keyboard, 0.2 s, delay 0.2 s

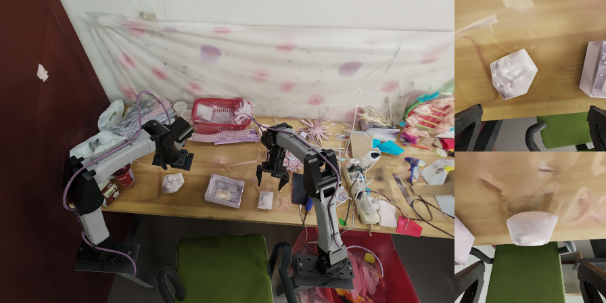R 198 909 460, -12 86 -50, 98 2 -22, 78. L -173 812 493, 5 99 16, 98 -2 -18, 89. Camera 997, 2 82 57, 100 -3 0

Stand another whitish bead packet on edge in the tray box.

R> x1 L> a2
